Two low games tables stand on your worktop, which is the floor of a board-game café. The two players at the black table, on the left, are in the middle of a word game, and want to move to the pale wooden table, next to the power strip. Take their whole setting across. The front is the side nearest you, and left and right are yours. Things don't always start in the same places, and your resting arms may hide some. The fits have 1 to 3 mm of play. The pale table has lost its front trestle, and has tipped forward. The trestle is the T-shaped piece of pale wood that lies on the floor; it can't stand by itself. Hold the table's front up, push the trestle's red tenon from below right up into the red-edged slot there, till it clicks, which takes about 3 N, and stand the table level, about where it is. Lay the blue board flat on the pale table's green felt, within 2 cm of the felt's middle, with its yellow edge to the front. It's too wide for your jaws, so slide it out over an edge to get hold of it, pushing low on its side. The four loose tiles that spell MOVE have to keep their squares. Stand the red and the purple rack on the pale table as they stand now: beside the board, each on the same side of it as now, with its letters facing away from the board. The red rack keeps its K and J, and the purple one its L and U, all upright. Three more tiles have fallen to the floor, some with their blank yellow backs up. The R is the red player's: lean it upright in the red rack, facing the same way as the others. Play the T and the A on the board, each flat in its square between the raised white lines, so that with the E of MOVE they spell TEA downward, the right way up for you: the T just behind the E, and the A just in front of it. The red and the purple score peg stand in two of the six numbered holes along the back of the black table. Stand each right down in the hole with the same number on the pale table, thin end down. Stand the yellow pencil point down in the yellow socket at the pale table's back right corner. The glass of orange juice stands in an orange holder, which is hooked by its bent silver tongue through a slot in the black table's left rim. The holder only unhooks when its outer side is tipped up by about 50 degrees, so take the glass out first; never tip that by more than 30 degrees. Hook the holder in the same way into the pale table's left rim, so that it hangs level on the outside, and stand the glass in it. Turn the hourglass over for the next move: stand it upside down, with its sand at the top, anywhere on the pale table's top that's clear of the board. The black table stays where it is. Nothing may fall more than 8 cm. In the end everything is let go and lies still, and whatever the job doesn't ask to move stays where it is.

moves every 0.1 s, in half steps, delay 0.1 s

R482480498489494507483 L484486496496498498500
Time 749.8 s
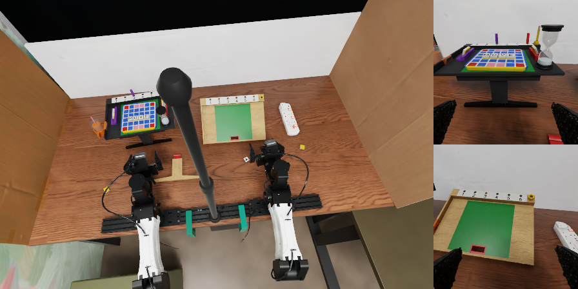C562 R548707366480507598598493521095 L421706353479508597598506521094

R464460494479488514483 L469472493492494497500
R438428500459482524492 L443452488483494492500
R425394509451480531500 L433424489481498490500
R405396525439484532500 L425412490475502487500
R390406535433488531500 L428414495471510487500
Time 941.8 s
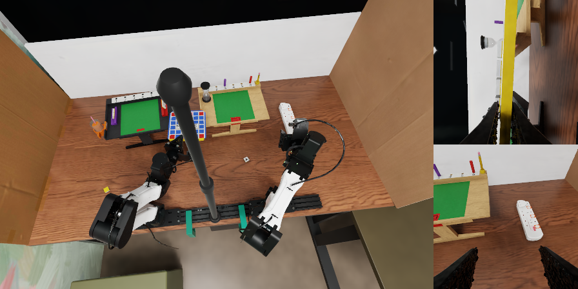C562 R575692370502542591600500498062 L464706374531508595496600493009

L590448545515476489491
L594454544513480489491
L596458548513482489491
L601458550513484489491
L605458555511486489491
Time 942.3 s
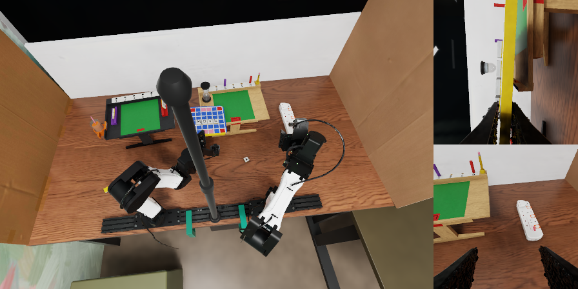C562 R575692370502542591600500498062 L488706380526506596496600495009

L607458557509488491491
L603454559509490489491
L599456556509492489491
L585460551511494489491
L576466544509494489491
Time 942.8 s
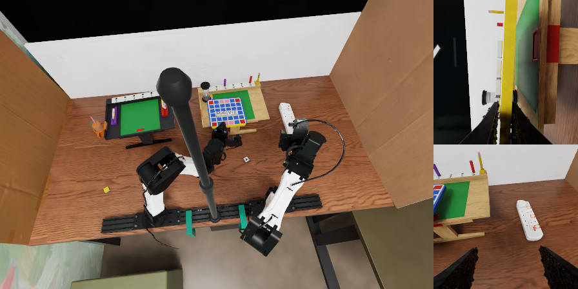C562 R575692370502542591600500498062 L510704390523503597497600497009

L551480531509496489491
L532488519511496487491
L515500512507498491491
L509508507504498496491
L507492507504500496491
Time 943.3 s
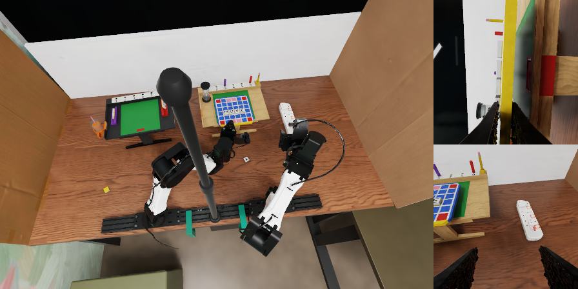C562 R575692370502542591600500498062 L518709394522502598498600499009

L508482505505500494491
L508476505507500495491
L508476505507500495491
L508476505505500494491
L508476505505500494491
L508478505505500494491
L508478505505500494491
L506482505505500494491
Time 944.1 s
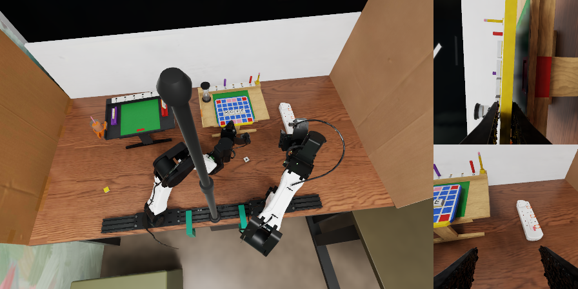C562 R575692370502542591600500498062 L518709394522501598499600499009

L502490502
hold
hold
hold
L502516500
L506530499
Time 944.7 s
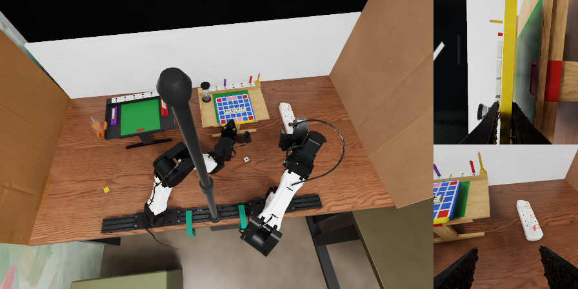C562 R575692370502542591600500498062 L519707395522499598501600501009

L506538499
L504540498
L502528498
L500522500
L500516500
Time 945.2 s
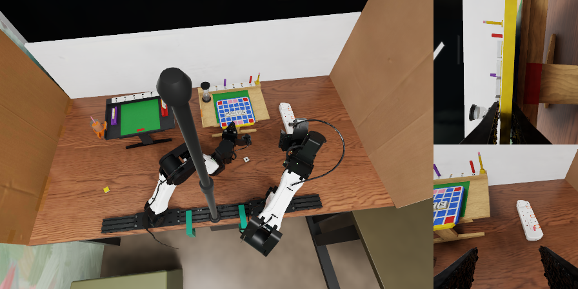C562 R575692370502542591600500498062 L520713395522499597501600501009

L498512500
L498506500
hold
L498504500
L498504500
L498504500
hold
L498504498
L498504498
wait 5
R483484512493496505500 L500504500502500500540
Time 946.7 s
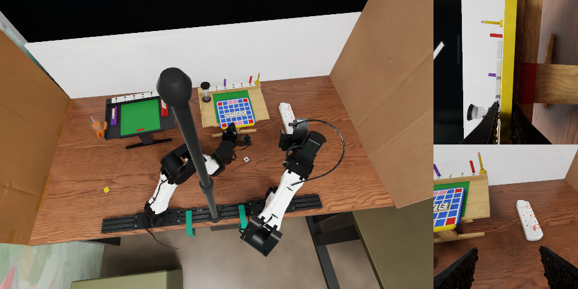C562 R575692370502542591600500498062 L520714395522499598501600501009

R465470525487490511500 L500504500502500502540
R443470545470486519500 L494494483500500500536
R430476555457486524500 L487482469500500498512
R416496560444488520500 L484484456500500498506
R408506557436492516500 L481476452
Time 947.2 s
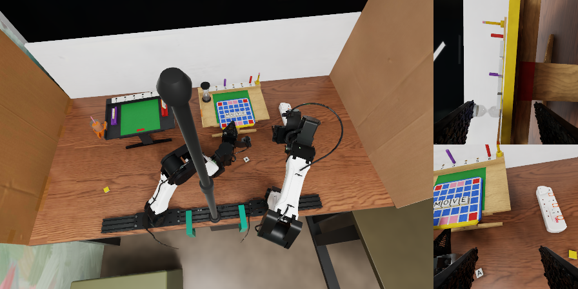C562 R564692376486562577599513508062 L519714392522498597502600502059

R397512550436492502500 L481476452
R389518545435494491500 L479484452
R384520531442492478500 L449482467499490490500
R385528521449492471500 L417478484498484480500
R398538512455492465500 L381468480496476461500
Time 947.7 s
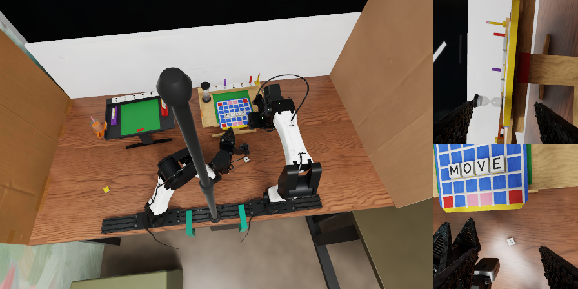C562 R539699382479593530598518513062 L515713383522497598504600502059

R410546511459494464500 L358466470493474447500
R434548514467496467500 L339466462490470437500
R450546515473496471500 L333468459489470431500
R476540522478500480500 L329470459489468427500
R493540527479504486500 L329472457492468423500
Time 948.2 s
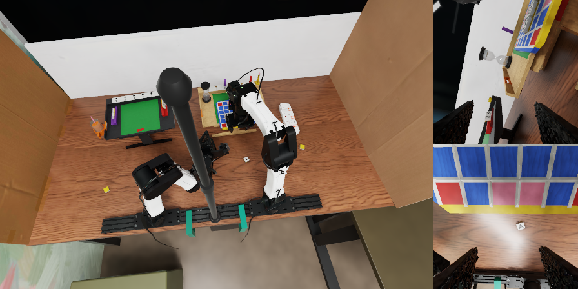C562 R524711382499600498599501517062 L488708376504500600530595499059

R506526521487506491500 L332470455494468419500
R513514511494506495500 L338468454496470417500
R513498509 L348450457502472416500
R509496509 L359434460511474413500
R503496506 L364442456511478415500
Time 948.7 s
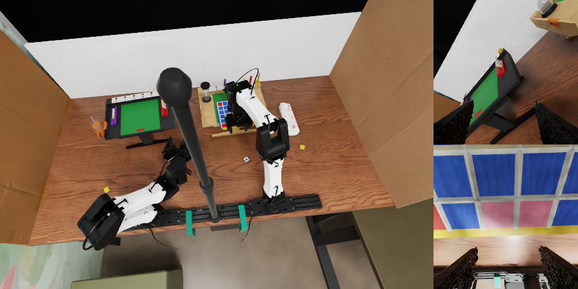C562 R524716384504599489599498515062 L452701366481511598565576504059

R501496506 L364450454508480418500
R501496506 L377444460512484423500
R501496506 L395438463513490427500
R501496506 L414456471509498435500
R500496504 L430466479506506440500
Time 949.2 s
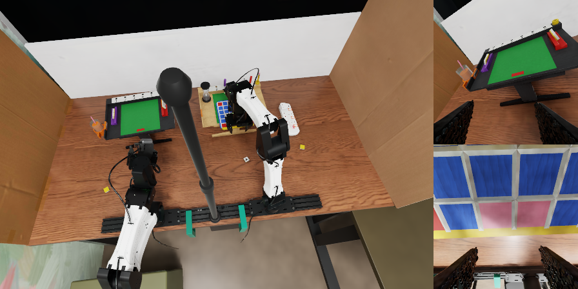C562 R525715384504599489599497515062 L416694355459522589586542529059

R500496504 L437468486504512442500
L435470489502514444500
L454486497501518448500
L474498503503520452500
L503498510505522470500
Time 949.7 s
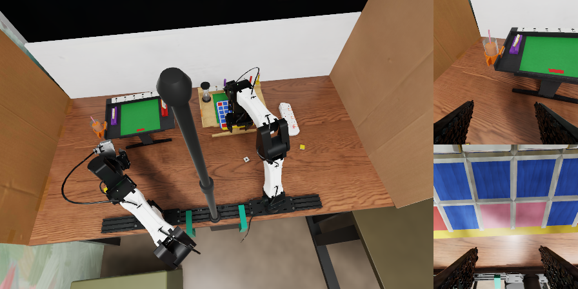C562 R525715384504599490599497514062 L393692348459540582591511541059

L515486512507518487500
L519480508508516497500
L512480503506510499500
L508482501504506500500
L508484501504506500500
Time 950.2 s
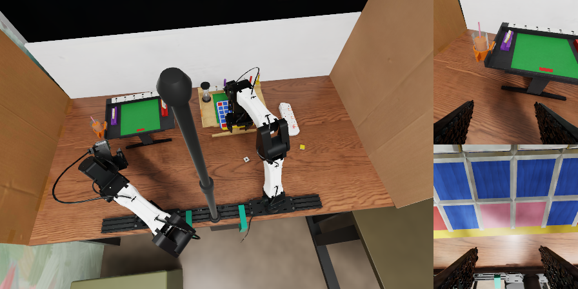C562 R525715384504599490599497514062 L394693349469542585594501534059

L504488500
L502494500
L502496500
hold
hold
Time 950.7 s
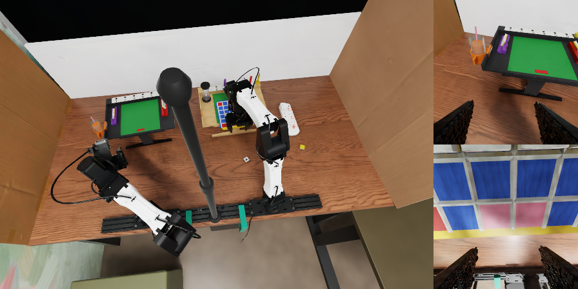C562 R525715384504599490599497514062 L394691350471541586595500532059

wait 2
R501502510504500502500
R502502520508498503500
R503502528512498505500
R501502534516498506500
R499502534516496506500
R497500534514496505500
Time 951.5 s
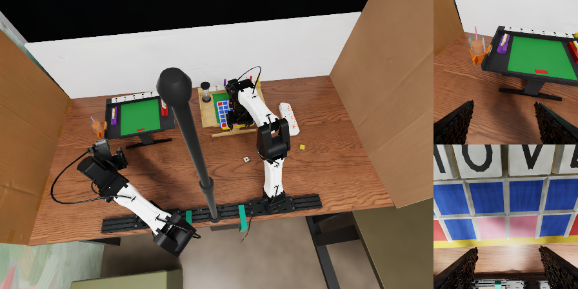C562 R525715388502600495599498513062 L394691350471541586595500532059

R497500534516496506500
R496500536516496506500
R496498538518496506500
R496498536516496506500
R496496536516496504500
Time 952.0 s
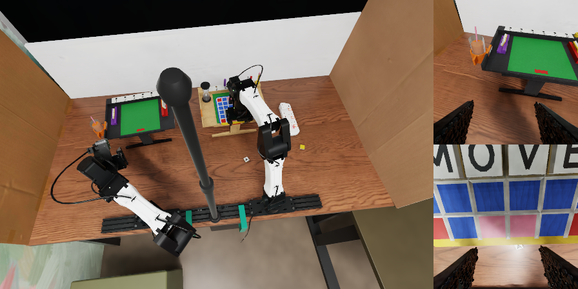C562 R524715395499600504599501513062 L394691350471541586595500532059

R497496534516496504500
R497498528512496503500
R498498518508498503500
R499498510
R499500510
